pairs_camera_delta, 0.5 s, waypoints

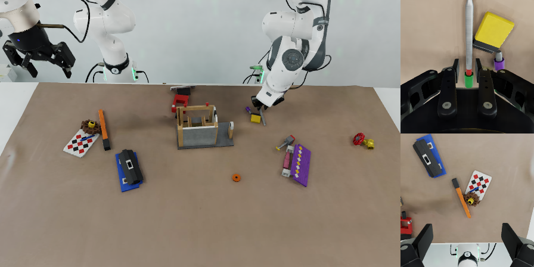R -401 -157 707, -4 54 84, -100 -2 -3, 88. L 269 -115 1128, -6 34 94, -99 8 -9, 28. Camera 853, 3 -60 -80

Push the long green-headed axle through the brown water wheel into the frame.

L: position x=-3 y=+5 z=+11 rotation rx=-0.5 ry=-0.3 rz=-0.4 grip=-1
